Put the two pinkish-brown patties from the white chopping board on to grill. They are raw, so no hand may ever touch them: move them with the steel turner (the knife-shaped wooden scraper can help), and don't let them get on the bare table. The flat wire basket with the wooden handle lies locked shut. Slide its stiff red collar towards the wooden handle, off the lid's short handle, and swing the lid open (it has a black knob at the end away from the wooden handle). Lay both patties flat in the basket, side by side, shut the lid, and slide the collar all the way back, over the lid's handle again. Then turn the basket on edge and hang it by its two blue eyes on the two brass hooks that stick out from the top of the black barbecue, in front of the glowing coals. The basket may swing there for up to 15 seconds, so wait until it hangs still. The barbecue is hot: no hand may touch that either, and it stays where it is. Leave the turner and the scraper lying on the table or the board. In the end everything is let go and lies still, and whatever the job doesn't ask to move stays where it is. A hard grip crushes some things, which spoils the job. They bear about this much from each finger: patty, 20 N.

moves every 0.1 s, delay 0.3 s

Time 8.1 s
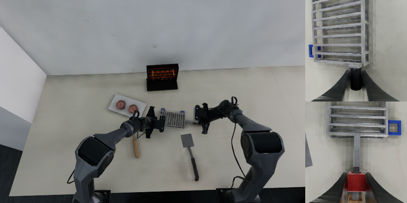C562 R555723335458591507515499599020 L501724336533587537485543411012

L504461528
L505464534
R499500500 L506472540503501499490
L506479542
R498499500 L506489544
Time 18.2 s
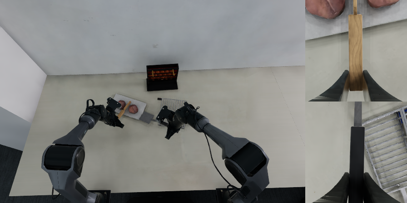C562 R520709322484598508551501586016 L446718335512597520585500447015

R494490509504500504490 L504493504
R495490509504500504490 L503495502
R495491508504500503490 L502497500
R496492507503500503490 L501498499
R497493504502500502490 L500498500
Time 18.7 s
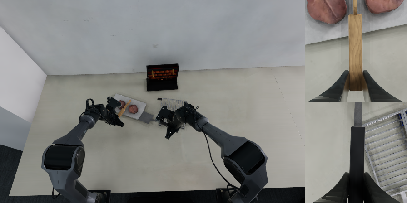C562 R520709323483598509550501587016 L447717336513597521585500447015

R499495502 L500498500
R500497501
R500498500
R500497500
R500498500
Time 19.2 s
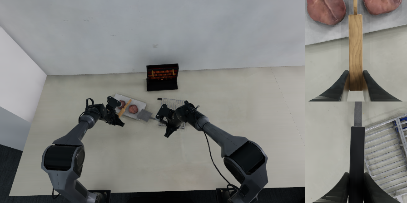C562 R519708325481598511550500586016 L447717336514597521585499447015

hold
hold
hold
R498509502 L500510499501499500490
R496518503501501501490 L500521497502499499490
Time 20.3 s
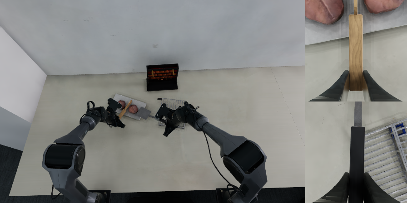C562 R517710327478596515551499586016 L447721336515596524585500448015

R484508506 L500508497
R482506507 L500508496
R481506508 L501507495
R479505510 L503505494
R476506511 L505505492497502500490
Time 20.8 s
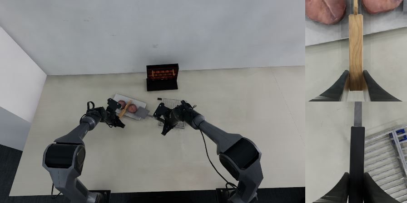C562 R514711329479597513551500586016 L446721337514596525586501449015

R474506513 L506504491497503500490
R470507515 L506505490496504501490
R467508517503501503490 L506505489496505501490
R471506514503501504490 L507505488495505501490
R486505505 L501501496
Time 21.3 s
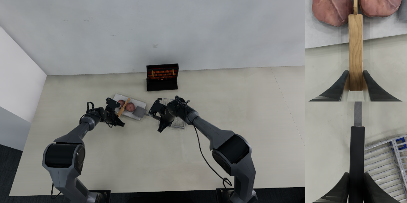C562 R510711332483598509550500587016 L446721339514595528588502452015

R494498500 L495488502
R498491499 L490478506
R498485498 L487468508
R499481498 L484462512
R499485498 L488469512504499501490
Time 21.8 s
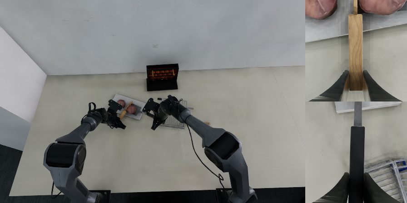C562 R503711335480597512550500587016 L447722335515597521586498448015

R500491498 L491480510504499501490
R500496497 L494488508504499500490
R500499497 L495490508504498500490
R500499497 L496490509504498500490
R500499497 L496490509504498500490
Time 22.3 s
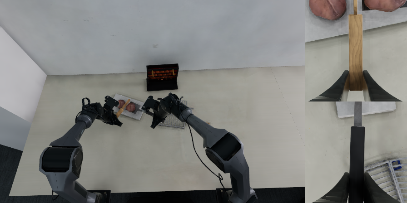C562 R503706335479597513550499587016 L445715335515597519584498447015

R500499498 L496491508503498500490
L497494506
L498497503
hold
hold
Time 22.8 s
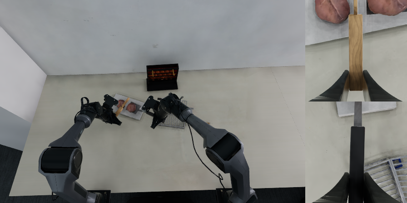C562 R503706335480597512551500586016 L444713337515596522585499447015

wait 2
R504490495500503499490
R508481490499507499490
R516479479497514498490
R523484470496519497490
R528492464494522496490 L508492497500504500490
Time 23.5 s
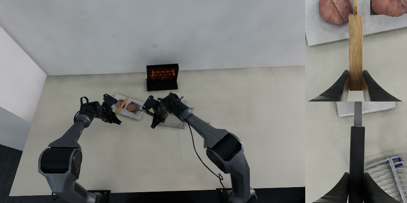C562 R504703334479597512553501584016 L444712338514596523585499448015

R529497462493523495490 L516485494500507500490
R529499463493523495490 L530482489500514500490
R529499463494523495490 L543483484500519500490
R530500463494523495490 L550488481500523500490
R530500463494523495490 L552492480500524500490
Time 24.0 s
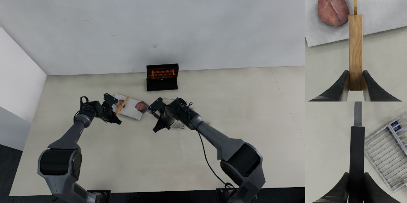C562 R514695320487598512578503563016 L449708336516596522581500442015

R530504464494524495490 L552494480500524500490
R530507464494524494490 L552495480500524500490
R523517473495517495490 L553497480499524500490
R517524481496511496490 L553498480499523499490
R510521491498504497490 L552502480499523499490
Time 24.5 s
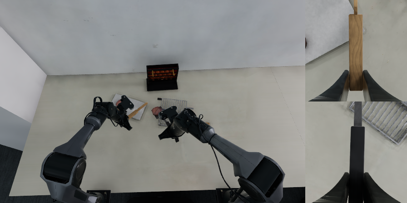C562 R525694306494600508594503533016 L469705330521596516558501419015

R505514497 L552506479498523500490
R502507500 L543509482498519500490
R502506500 L534511485498515500490
R503506500 L520510490498509499490
R503505500 L511508493498505499490
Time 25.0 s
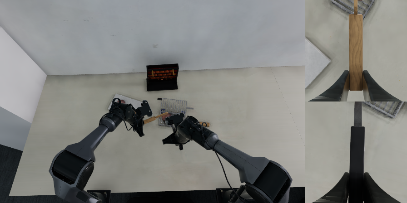C562 R527698302497600506596502527016 L487704324525596510534502406016

R502503500 L506505496
R501502500 L505504497
L505504497
L505504497
L504503498
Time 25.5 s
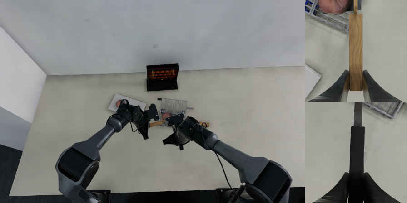C562 R528699302498600506596501527016 L490705323526596508527501404016

L503502499
hold
hold
hold
hold
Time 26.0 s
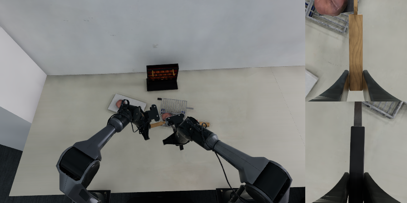C562 R528699302498600506596500527016 L492706322526596506526499403016

R500512500 L500511502
R500523500 L500522502
R500523501 L500530502
R500517501 L498533501
R499507501 L497526500
R499502501 L497518499
L497510499
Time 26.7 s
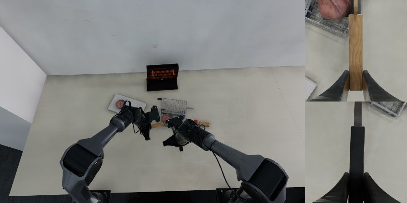C562 R528705302498600506596500528016 L493714323527596507525500403016

L496505499
L496504498
L496503498
R502499494 L494505503
R503497488 L493507508
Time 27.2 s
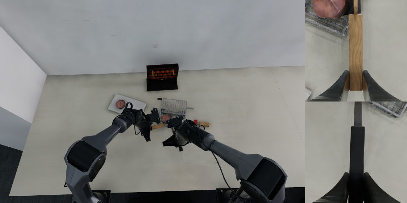C562 R528706302498600506596500527016 L493717323527596507525500403016

R505495484 L494507511
R505491482 L495505515
R505490481 L496502511
R505490481 L497500505
R505489481 L498499499
R506489481 L499498497
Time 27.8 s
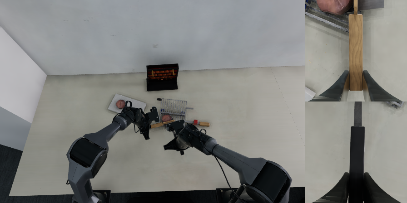C562 R530705297498600506596500527016 L491720327527596507525500403016

R507490480 L500497492
R507490480 L501496488
R506493486 L501496489
R505495492 L500496493
R504491495 L500489496
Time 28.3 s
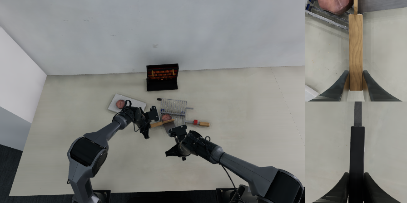C562 R531702290497600507596501528016 L491720326527596506525500403016

R504487496 L499482496
R504483495 L499476494
R503480496 L499473494
R501484498 L489473499500496501490
R500488499 L478475505500493501490
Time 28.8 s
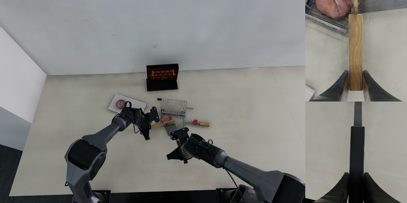C562 R532700287498600506596500527016 L492715324528596507526499404016

R494487508501497501490 L457482513500486502490
R489483517502492502490 L441489520500481502490
R480487531504485503490 L431496522500477502490
R475496540505480503490 L428501520499477502490
R471504545505478503490 L429504520499477501490
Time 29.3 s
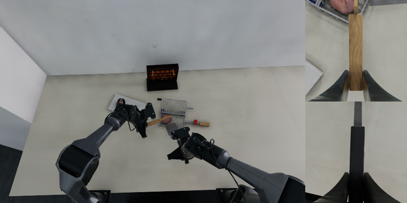C562 R531695289497600507595501530016 L483708327526596510538500407016

R468508548506477505490 L430505522500477501490
R466509549507477506490 L431507522501477501490
R466510549507477506490 L432509522501476501490
R465511549507477506490 L434513521500477500490
R465512550507477506490 L436514521500478500490
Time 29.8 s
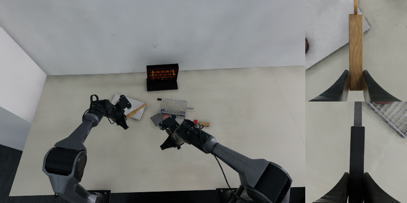C562 R519699308490599513581501559016 L451709337520596518568499426016

R466513549507478506490 L448512519500482500490
R467514548506478506490 L462510515501486500490
R473513539505482505490 L479506509501492500490
R479511530504486505490 L491502505501496500490
R487504517503493504490 L496499503
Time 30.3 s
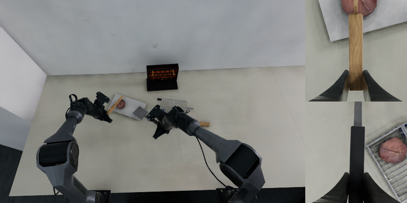C562 R507706324481597515561500580016 L430715342515596521583499445016

R492498510502497504490 L498498503
R495494506501499503490 L498498503
R496492505501500503490 L498498503
R496493505501500503490 L498499502
R497493504
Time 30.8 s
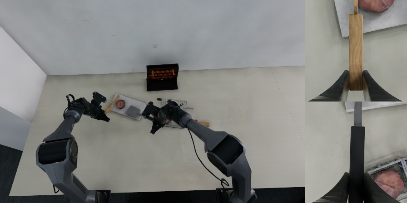C562 R502711330477596514550499586016 L428716343515596522585499447016

R497494503
R498496502
R499498501
hold
hold
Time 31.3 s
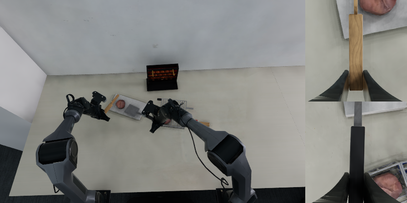C562 R501710332475596515550500586016 L428716343514596523585500447016

hold
R498509502 L501511500
R495519505 L502522500
R496520504 L502523499
R498518501 L502520496498500501490
R499510500 L502511496
R500506499 L501505496
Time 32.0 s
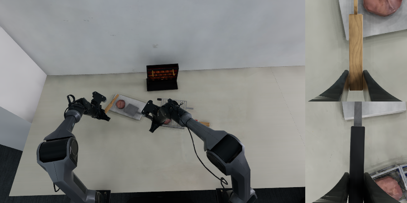C562 R500713333475596515551500586016 L428720344514596524586500449016

R495505501 L502503496
R489505505 L502503495
R484504508 L503503495
R483503507 L503503495
R482503506 L503502495
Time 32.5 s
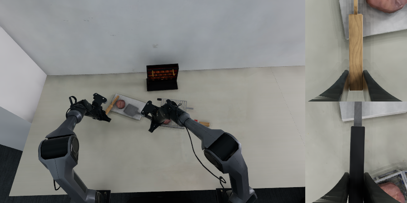C562 R498715336474595516551499586016 L428722344514596523587500450016

R482503506 L502502495
R480503507 L504502493498504500490
R478503508 L506503491497505500490
R476502509 L509503489497506500490
R475502509 L509503490497505500490
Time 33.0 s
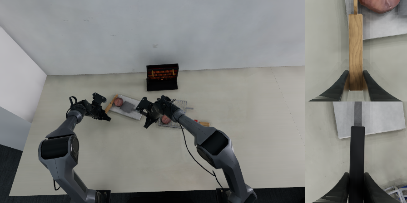C562 R493715339475596514551500586016 L426722346512596527589502453015

R486502503 L502500496
R494501501
R499494498 L495488501
R500488497 L491478504
R501482497 L487469507
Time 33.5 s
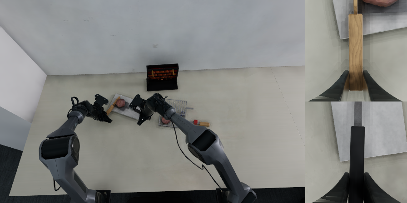C562 R485715342474596514551501586016 L429723343514596523586500449015

R502478497 L483463512
R501481497 L484471510503498501490
R501485498 L488482508503498501490
R501490498 L492491505502498501490
R501493498 L493494505502498501490
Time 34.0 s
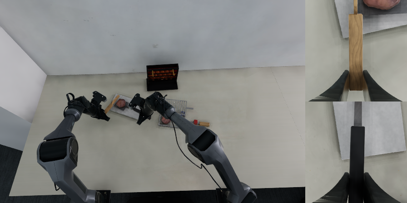C562 R485712342475596513551501586016 L427714344515597520584498446015

R501494498 L493494506502497501490
R501494498 L493494507502497501490
R501495498 L494495505502498500490
R500497498 L496497503
L498499501
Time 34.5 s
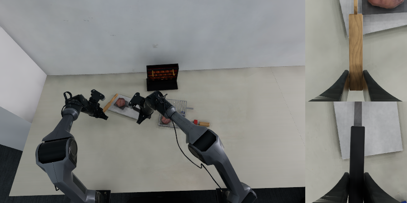C562 R485710342475596515551500586016 L426713345514597521585499447015

hold
hold
hold
hold
R506493494499505500490
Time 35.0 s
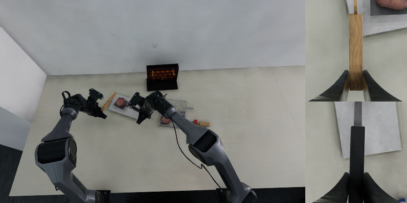C562 R485709342475596515551500586016 L425712345514597522585499448016

R512485488499508500490
R522481479498515499490
R528480474498519500490
R531484471497522500490 L509493498500503500490
R533487470497523500490 L519487495500506500490
R533490470497523499490 L537484490500513501490
R533492469497523499490 L552486485499519501490
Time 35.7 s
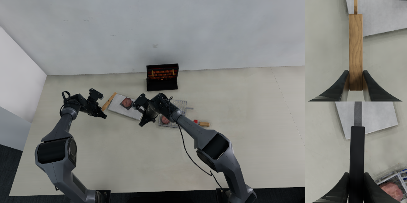C562 R495702332481597515567502575016 L425712345514596522585499448016

R533494469497523499490 L561491481499523501490
R533496469497523499490 L562496478498524501490
R533498469497523499490 L562500477497524501490
R533499469497523498490 L562501477497524501490
R534501469497523498490 L562501477498524501490
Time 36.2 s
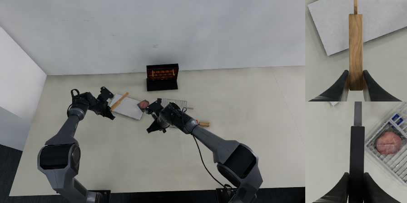C562 R510697319489598515587503549016 L444705342519596520571501430016

R534503469497523498490 L562501478499524501490
R535508468497523498490 L562500479499524501490
R535512467496523498490 L562501480499524501490
R527517475497518498490 L561504480498524502490
R518521484498513498490 L561506480498524502490
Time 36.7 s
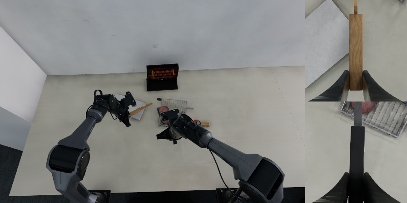C562 R524696305496599514598502518016 L470704336524596513544501410016

R509516493500506499490 L559508480498523502490
R504509498 L556509481499522502490
R501504501 L544511484499518502490
R500502502 L533512487499514502490
R501503501 L517511492499508502490
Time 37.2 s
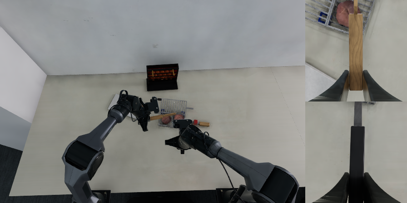C562 R532701298500599511600500500016 L496703330527596505513501401016

R501503501 L507509495498504502490
R501503500 L501507497498502502490
R501503500 L500506497
R501502500 L500505497
L500506497
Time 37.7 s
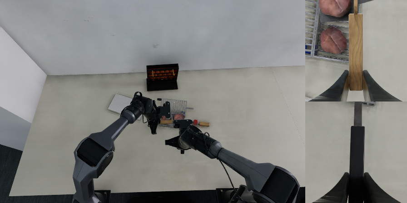C562 R531701299500599512600500500016 L504705328527596502502501400016

L500505497
L500503498
hold
hold
hold
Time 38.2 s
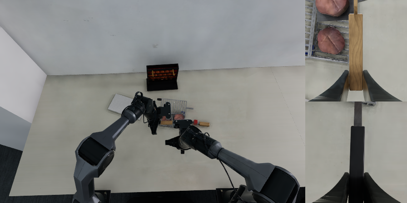C562 R532702299500599512600500501016 L505706327527596500501500400016

hold
R499512499 L500511501
R499523499 L500523502
R499523500 L500531502
R499517500 L500534502
R498507500 L501525502
R498502500 L502516502
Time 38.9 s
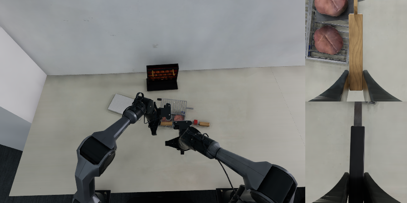C562 R532707298501599512600499501016 L504712327525597499500499400016

L502507502
L501504501
L500503500
L500502500
R500499493 L500503504
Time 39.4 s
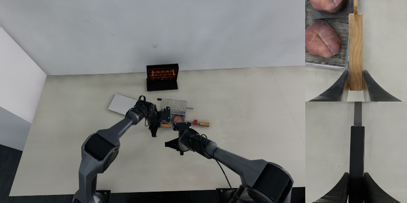C562 R531708298500599512600500501016 L504718327525597499499499400016

R500497486 L501504509
R500495481 L501504512
R500492479 L501502514
R500491477 L500500510
R501490477 L500499506
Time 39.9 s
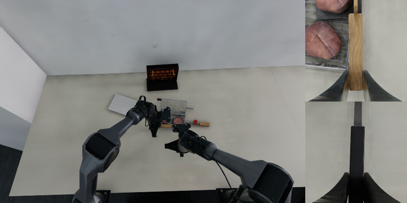C562 R531709294500599512600500501016 L505720329525597499499499400016

R502490477 L500498501
R503491477 L500497500
R503491477 L500496494
R503491477 L500495489
R504493484 L500495490
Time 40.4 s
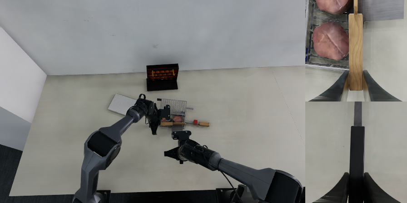C562 R530706286499599513600501502016 L505720331525597500500500400016

R504495492 L501496493
R504492496 L502489495
R504488496 L501481495
R504483496 L501475494
R502481496 L500473494
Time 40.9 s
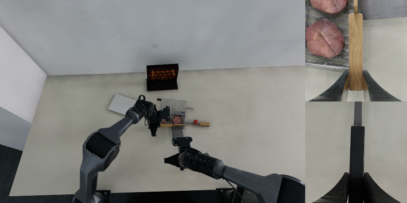C562 R530705281499599513600501501016 L504719329525597499499499400016

R501484498 L501480496
R501489499 L501487498
R501493499 L500492499
R500494499 L500494500
R500494500 L500494500
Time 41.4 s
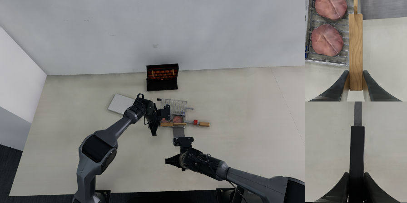C562 R531701280500599513600500501016 L505712327526596499500499400016

R500494500 L500495500
R500495500 L500496501
R500497500 L500497501
hold
hold
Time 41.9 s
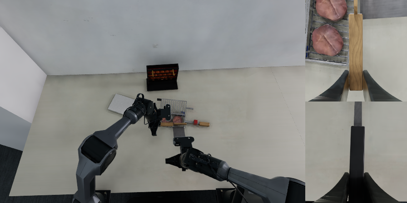C562 R531700280500599513600500501016 L504711327526597499501499400016

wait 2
R511495498498497501490 L499488499
R523490496498494502490 L498477498500502500490
R535494495496487503490 L488470493500508500490
R542502493495482503490 L478469488500515500490
R539511493496478505490 L469479484500521500490
